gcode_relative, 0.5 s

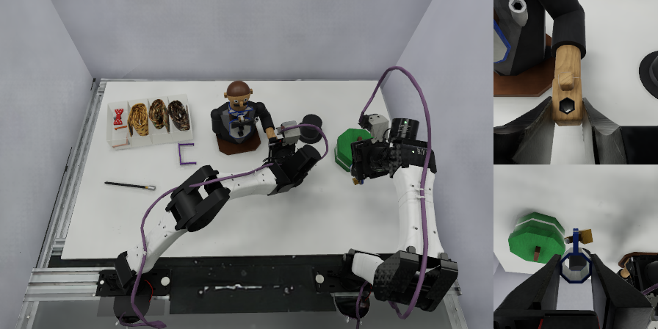R 265 -333 182, 55 15 -82, -27 96 0, 36. L 413 -108 88, 96 19 -21, 20 -98 0, 26. Camera -170 17 962, 50 -3 -87, -2 -100 3

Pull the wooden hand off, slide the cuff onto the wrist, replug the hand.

T1 G91 G1 X0.0 Y0.0 Z0.0 A0.0 B0.0 C0.0 S0.0
T2 G91 G1 X0.0 Y0.0 Z0.0 A0.0 B0.0 C0.0 S25.3
